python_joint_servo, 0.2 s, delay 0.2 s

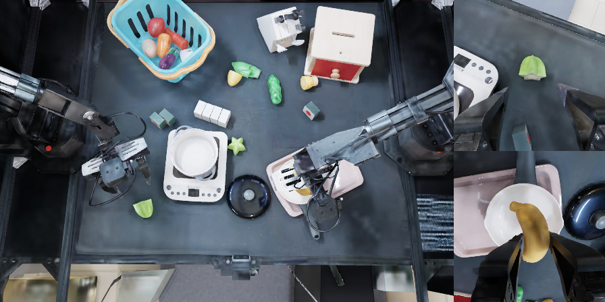R joints 20 6 23 -1 59 -88, -125 -132 74, -1 3 -100, -33 94 3, 28. L joints -10 -25 66 -58 37 97, -148 258 75, -58 -29 -76, -45 89 0, 61. Camera -314 27 1000, 27 1 -96, 1 -100 -1
right.servo_j([0.354, 0.096, 0.397, -0.012, 1.031, -1.533])
right.gripper.move(0.028)
left.servo_j([-0.183, -0.443, 1.157, -1.007, 0.639, 1.685])
left.gripper.move(0.061)

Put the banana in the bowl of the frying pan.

right.servo_j([0.375, 0.117, 0.439, -0.029, 0.985, -1.517])
right.gripper.move(0.000)
left.servo_j([-0.184, -0.439, 1.159, -1.013, 0.642, 1.689])
left.gripper.move(0.062)
